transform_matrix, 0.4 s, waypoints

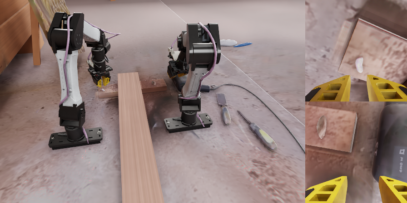R 259 -245 106, 45 12 -88, 20 -98 -3, 36. L 312 121 68, 1 3 -100, 42 -91 -2, 19. Camera -666 57 632, 80 -16 -58, -20 -98 0
right matrix: 0.870 0.195 0.453 0.259 0.158 -0.980 0.119 -0.245 0.468 -0.031 -0.883 0.106; gripper: 0.036
left matrix: 0.909 0.417 0.013 0.312 0.417 -0.909 0.026 0.121 0.022 -0.018 -1.000 0.068; gripper: 0.019

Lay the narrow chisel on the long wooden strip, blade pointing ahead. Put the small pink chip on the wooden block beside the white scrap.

right matrix: 0.903 0.220 0.369 0.216 0.187 -0.975 0.123 -0.292 0.387 -0.042 -0.921 0.131; gripper: 0.042
left matrix: 0.896 0.439 0.067 0.320 0.437 -0.899 0.036 0.138 0.076 -0.003 -0.997 0.092; gripper: 0.020
